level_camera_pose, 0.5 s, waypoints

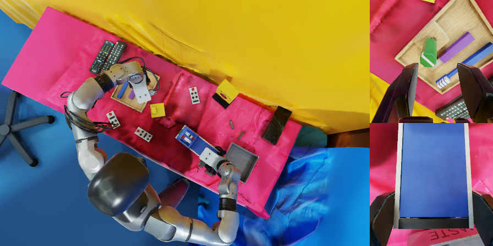R 104 1073 19, -33 86 40, 60 -14 79, 66. L -171 1013 288, -1 100 -1, -95 -2 -32, 40. Camera 1131, 0 99 14, 100 0 0
R526768255467586540560486579066 L457753322499600499405498468040

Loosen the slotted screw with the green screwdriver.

R520771259458584535555493583026 L458754322499600499405499468040
